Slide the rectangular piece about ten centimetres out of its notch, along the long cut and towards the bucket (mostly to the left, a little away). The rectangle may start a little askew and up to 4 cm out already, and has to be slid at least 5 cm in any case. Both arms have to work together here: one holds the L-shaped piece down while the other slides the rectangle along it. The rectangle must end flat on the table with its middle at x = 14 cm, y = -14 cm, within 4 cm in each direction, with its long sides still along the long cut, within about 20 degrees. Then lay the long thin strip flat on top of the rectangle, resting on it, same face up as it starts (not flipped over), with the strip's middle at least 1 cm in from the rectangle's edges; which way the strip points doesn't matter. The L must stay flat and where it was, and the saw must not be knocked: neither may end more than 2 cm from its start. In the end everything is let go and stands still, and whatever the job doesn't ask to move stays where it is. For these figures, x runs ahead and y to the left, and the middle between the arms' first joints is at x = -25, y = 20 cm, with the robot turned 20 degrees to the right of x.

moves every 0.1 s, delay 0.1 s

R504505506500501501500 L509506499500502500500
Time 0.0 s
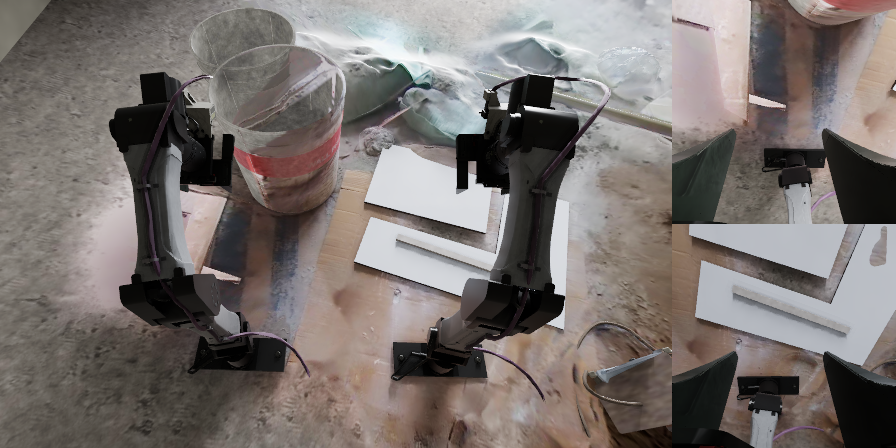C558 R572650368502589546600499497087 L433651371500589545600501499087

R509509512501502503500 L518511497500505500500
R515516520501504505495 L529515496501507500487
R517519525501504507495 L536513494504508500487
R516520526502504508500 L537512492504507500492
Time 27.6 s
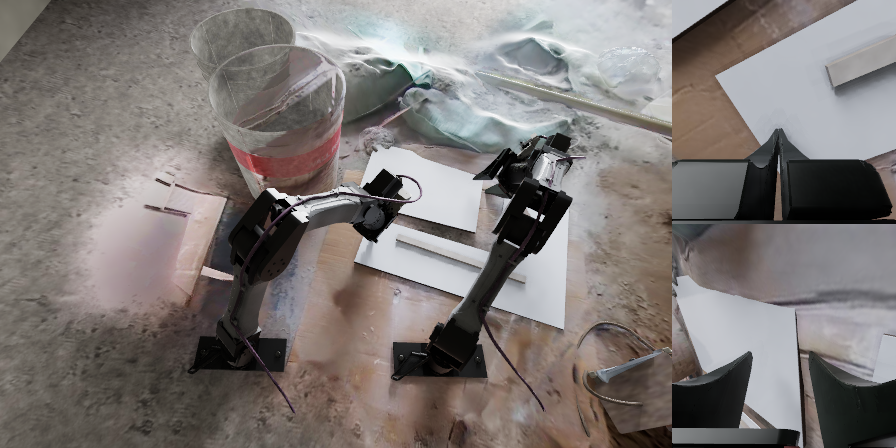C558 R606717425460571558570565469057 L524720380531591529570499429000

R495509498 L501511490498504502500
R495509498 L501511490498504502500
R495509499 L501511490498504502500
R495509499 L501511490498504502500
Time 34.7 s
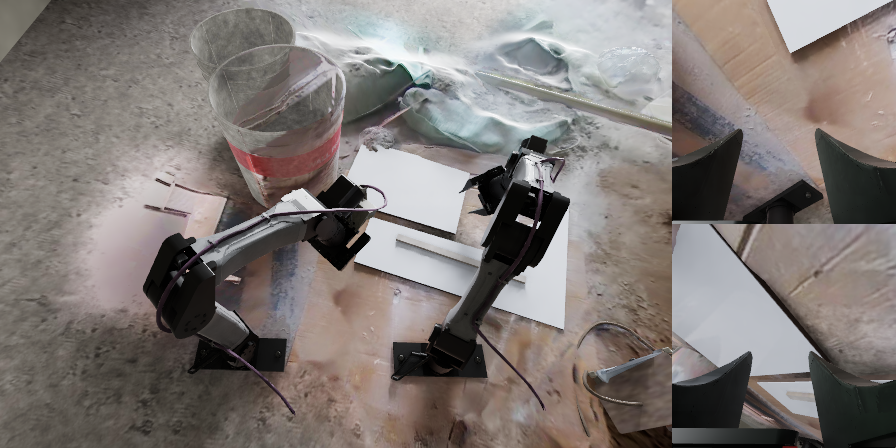C558 R589710402482591538537541417057 L496698354526593525569500428076

R496481478494519499500 L479477476503504496507
R494482474493521499500 L482479479503504496507
R493483470492523499500 L489484485503503496500
R494483470491524498500 L496487492503503496500
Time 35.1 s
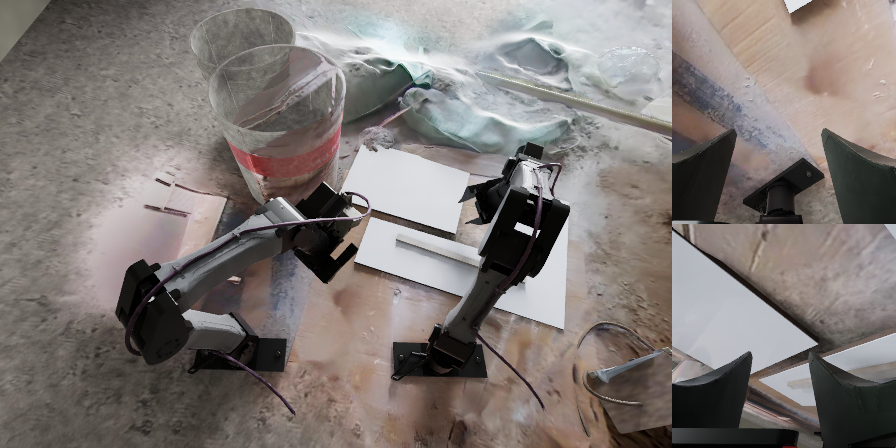C558 R586710392488595529522531407057 L489693347527593525569500427086

R495484471491524498500 L500490496502503497500
R496485471491525498500 L500491496502503497500
R496486471491525498500 L500491496502503497500
R496487470491525498500 L500491496502503497500
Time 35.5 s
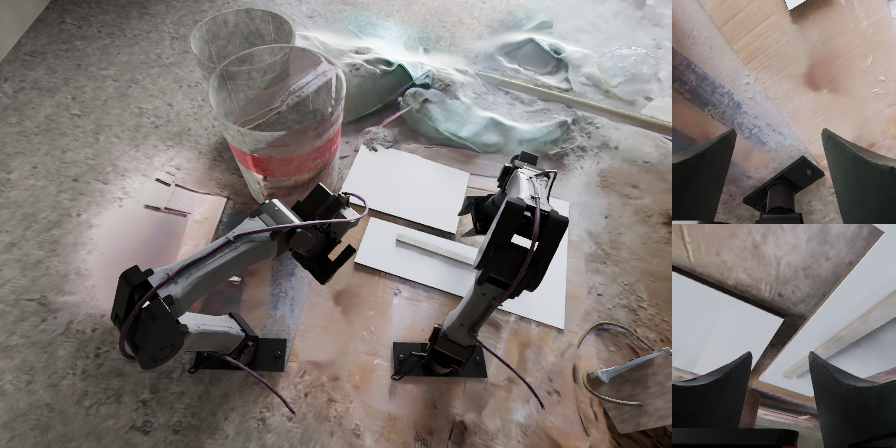C558 R582709381492598516501517401057 L488692346528593526569500427086

R496488471491525497500 L500491496502503497500
R496488473492524497500 L500491496502502497500
R499489484496518497500 L500492497502502498500
R501492488497517497500 L501495498
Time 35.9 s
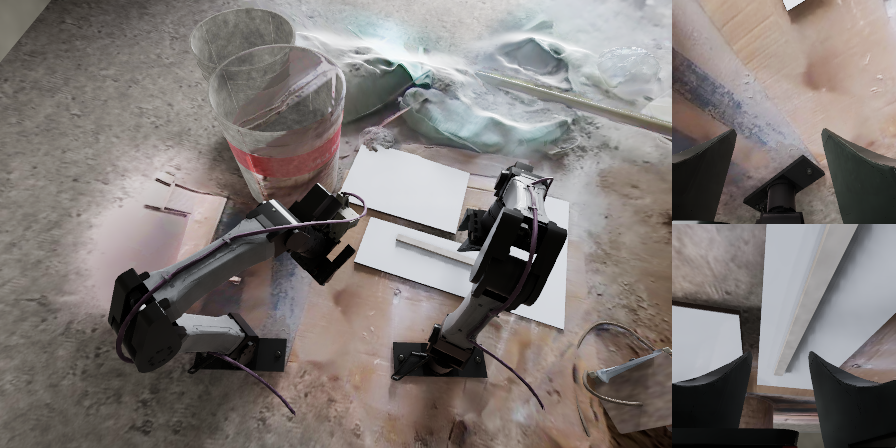C558 R579708369495600503478502403057 L488691345529592527568500427086

R500495489496515497500 L501497498
R499496487496514498500 L501497499
R501494494499511497500 L500497499
R502495498501507497500 L500497499
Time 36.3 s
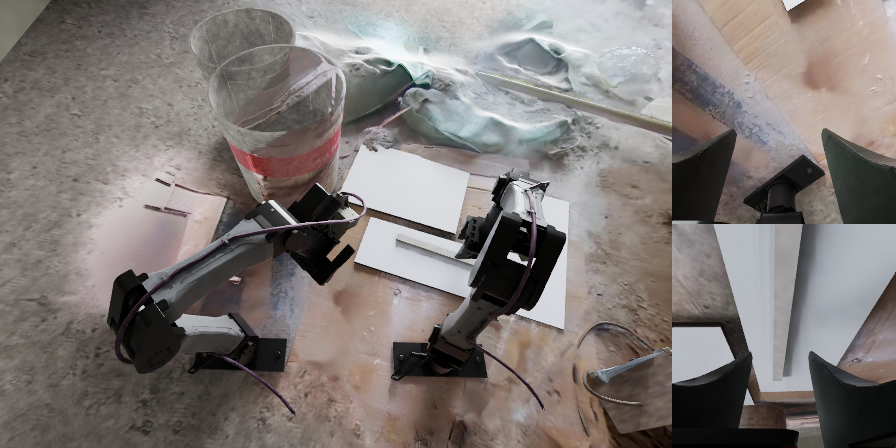C558 R578710365495600497467496406057 L488691345529592527568500427086

R503496500502504497500 L501497499
R502498500502503497500 L501497499
R503498501503502497500 L501497499
R503498503504502497500 L501497499
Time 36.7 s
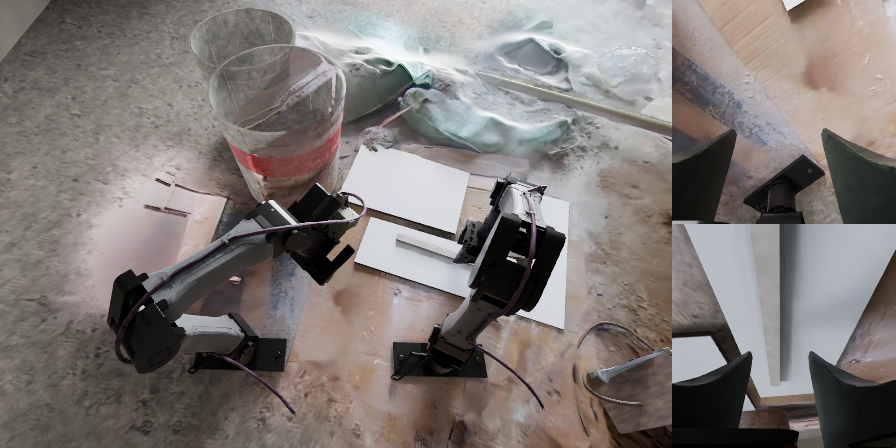C558 R577712363495600494464493407057 L488691345529592527568500427086

R503498503504502497500 L501497499
R504495503504502497500 L500497499
R504492505504502497500 L500497500
R505490506504502497500 L500497500
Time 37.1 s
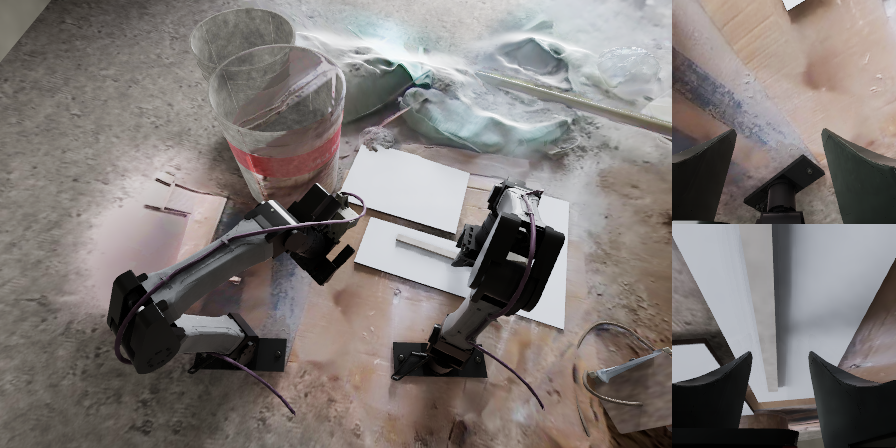C558 R577714362494600494464492407057 L488691345530592527568500427086

R505490506504502497500 L501498500
R505490506504502497500 L501498500
R505490506505502497500 L501498500
R505490506504502497500 L501498500
R505490506504502497500 L501498500
R505490506504502497500 L501498500
R505490506504502497500 L501498500
R505490506504502497500 L501498500
R505490506504502497500
R505491506504502497500
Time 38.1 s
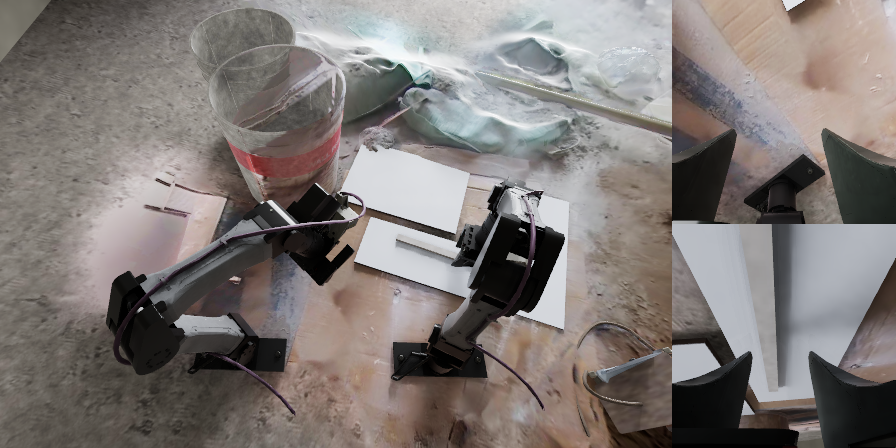C558 R577714362495600495464493407057 L488691345530592527568500426086

R504493505503501498500
R503495504
R503496504
R503496504
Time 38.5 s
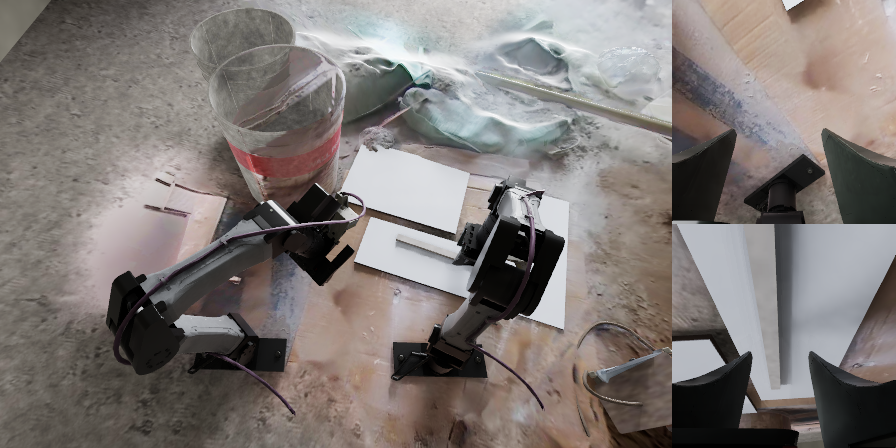C558 R577713362496600496463495407057 L488691345530592527568500426086

R503496504
R503496504
R503496504
R503496504
R503496504
R503497504
R502498502
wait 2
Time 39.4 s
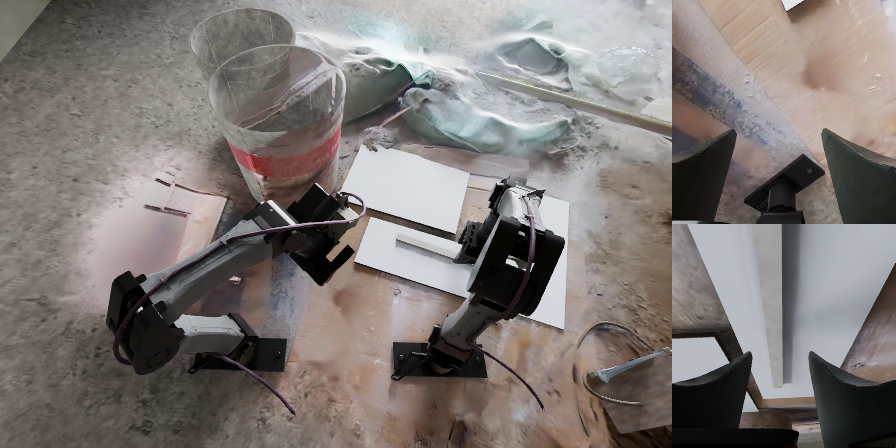C558 R578712363497600498463497407057 L488690345530592527568500426086

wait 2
R499511498498500501500
R498522495496500502500
R496523493495500502500
R494530487493501503500
R494532487493501503500
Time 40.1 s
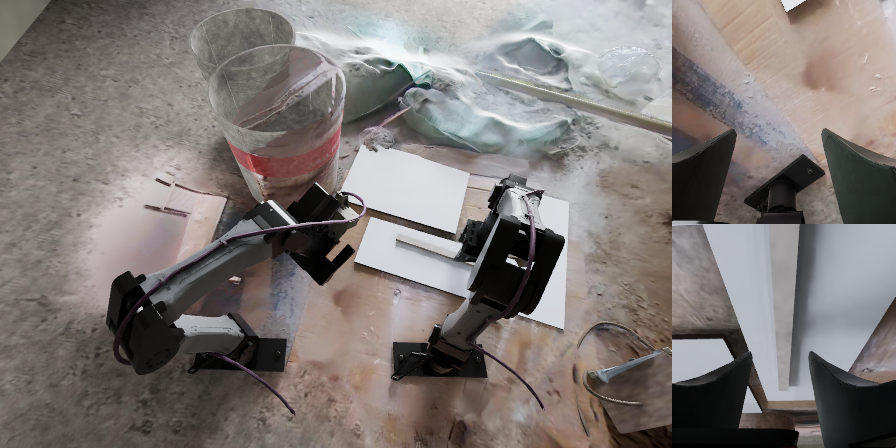C558 R579714365499600500463500407057 L488690345530591527568500426086

R494528487493501504500
R493527486493501504500
R493526486494500504500
R492524486493500504500
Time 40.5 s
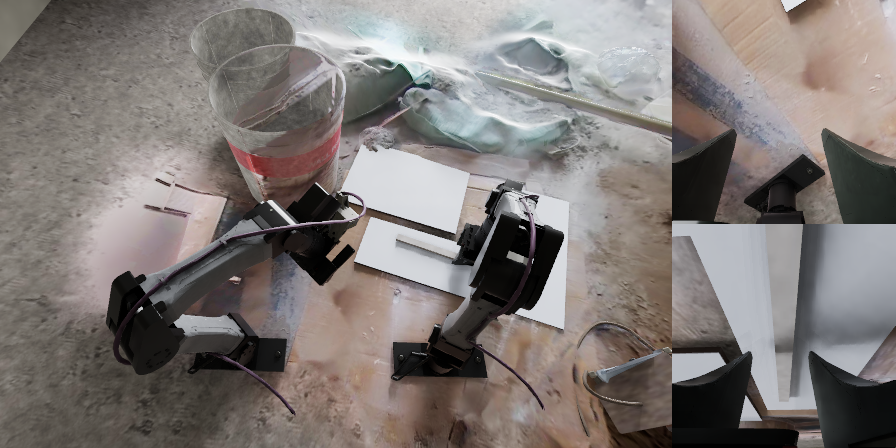C558 R579719365499600500463500407057 L488690345530591527568500426086

R494515490495500503500
R497507496498500501500
R497506496
R497507495
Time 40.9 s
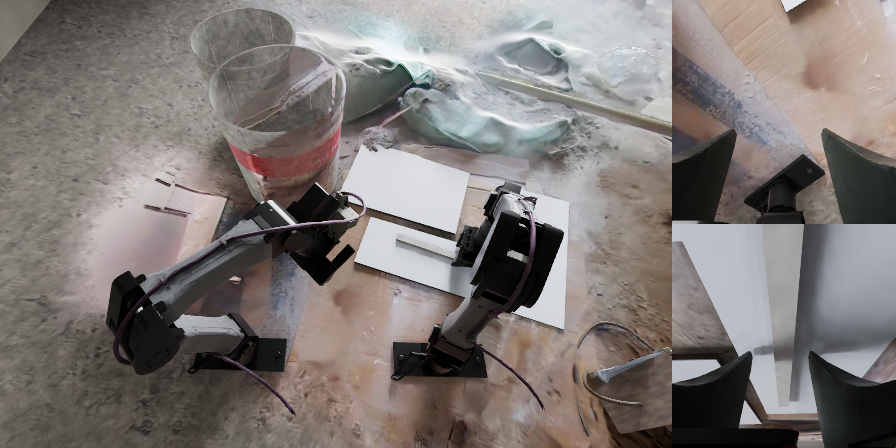C558 R579720365498600500463499407057 L488690345530591527568500426086

R497507494
R497507494
R497506494497501502500
R497507494497501502500
R497506494
R497506494
R497507494
R496507494
R496507494
R496507494
R497507494
R497507494
R496506494
R497506494
R497506494
R496506494
R497506494498500501460
R497506494498500501460
R496507494497500502460
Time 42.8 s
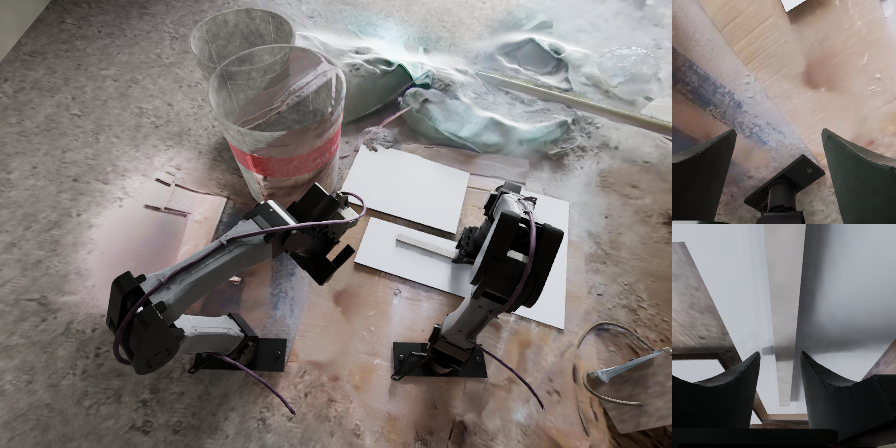C558 R579720366499600500462500407029 L488690345530591527568500426086

R496506494497500502481
R497506494498500501483
R497506494498500501483
R497506494498500502483
R497495494
R497483494
R496461501498498501490
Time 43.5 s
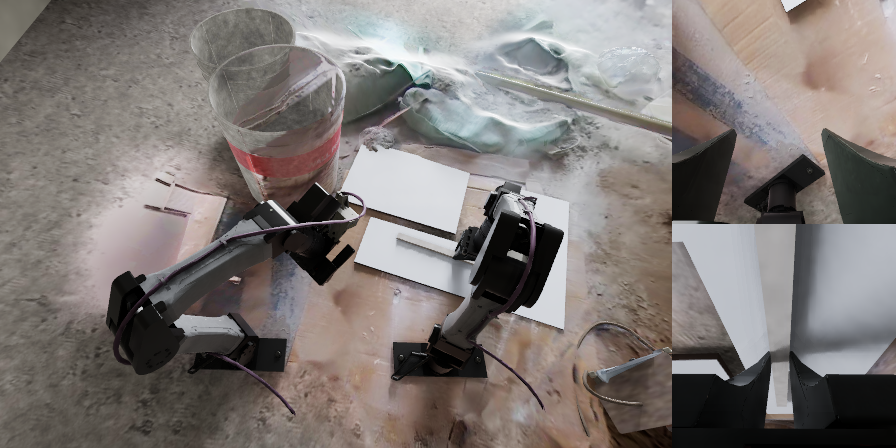C558 R579720364498600498462498407018 L488690345530591527568500426086

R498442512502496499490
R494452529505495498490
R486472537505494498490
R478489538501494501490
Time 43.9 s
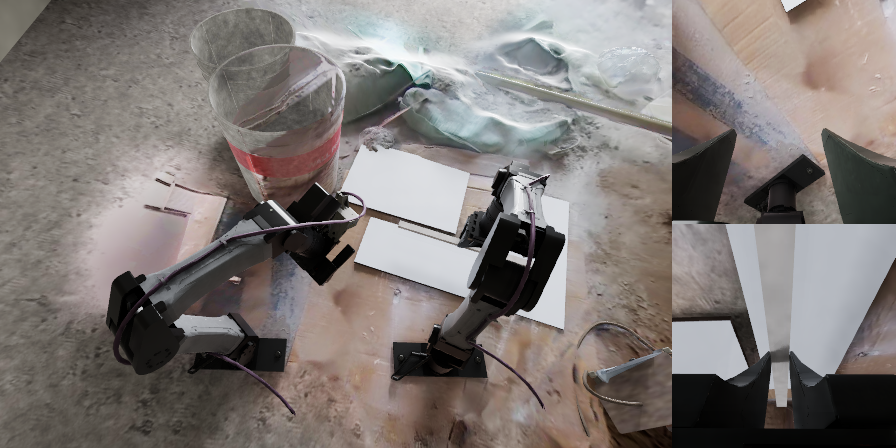C558 R578704369499600499466499406018 L488690345530591527568500426086

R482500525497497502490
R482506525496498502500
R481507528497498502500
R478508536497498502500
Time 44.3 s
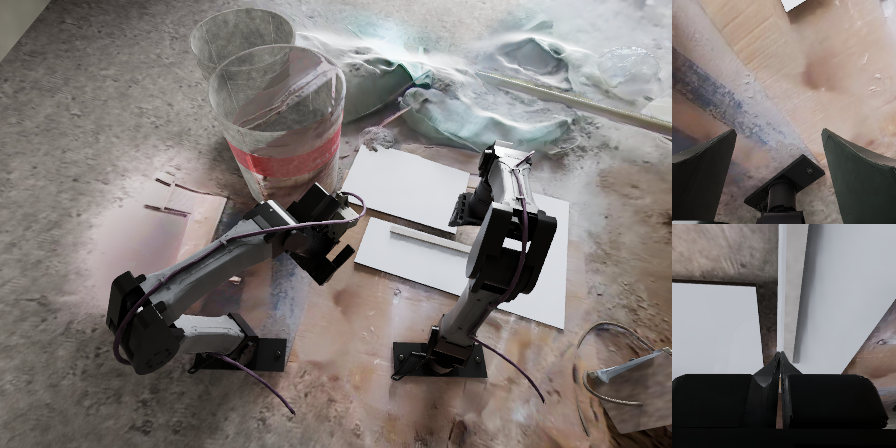C558 R572702381500600501472501404000 L488690345530591527568500426086

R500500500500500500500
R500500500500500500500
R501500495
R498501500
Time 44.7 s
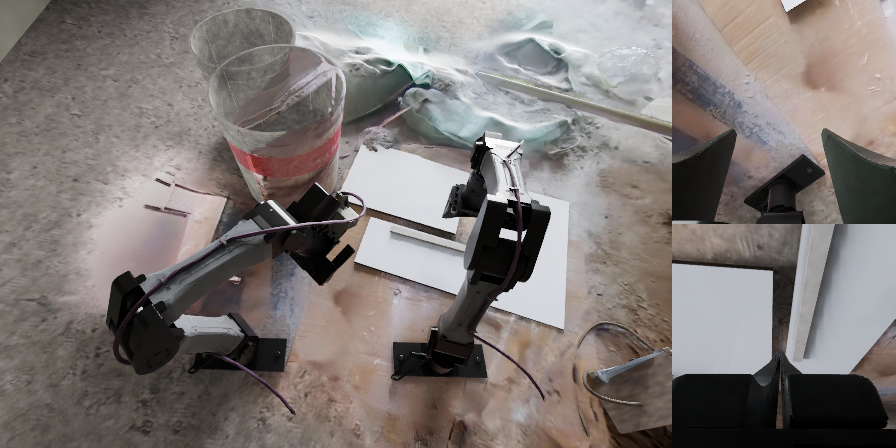C558 R570701384500600502472501404000 L488690345530591527568500426086

R499502499
R499502500
R502506495499500500514
R504510490499500500511
R507516483499501500525
R510520476498501501516
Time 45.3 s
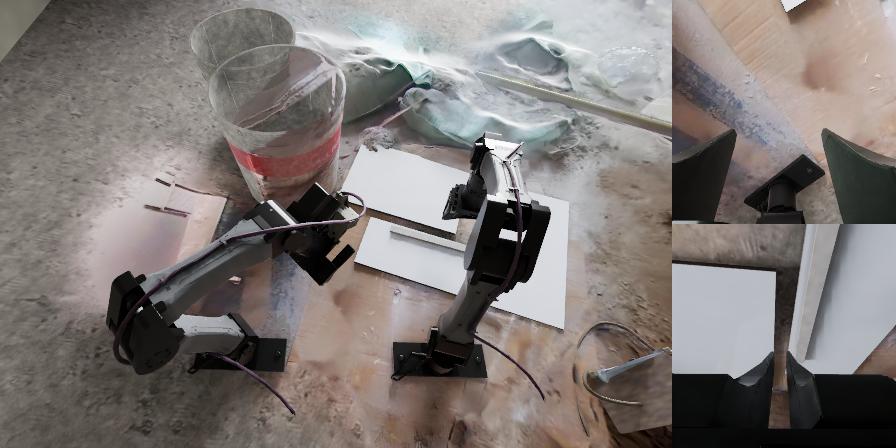C558 R571703384500600503471503404017 L488690345530591527568500426086

R512520473498502501525
R511520473498501501516
R508523475498501501521
R507526478498500501512
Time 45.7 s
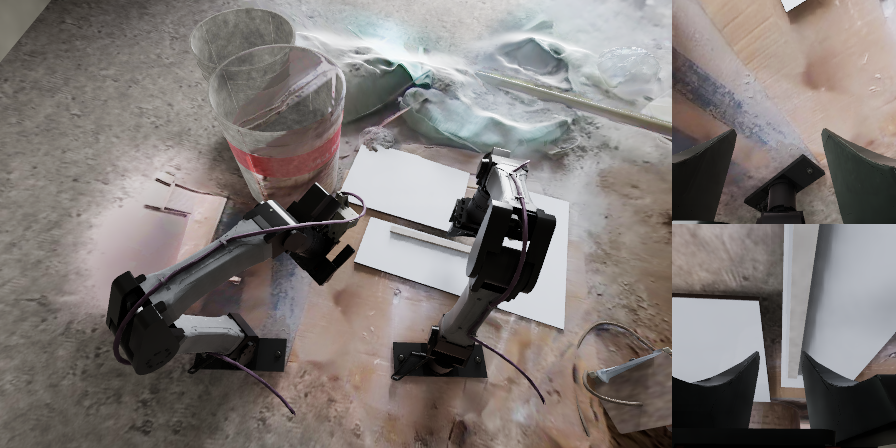C558 R575708378500600503468503405044 L488690345530591527568500426086

R503528482498500501507
R500526486497499501500
R498521488497499501500
R499519490497499502500
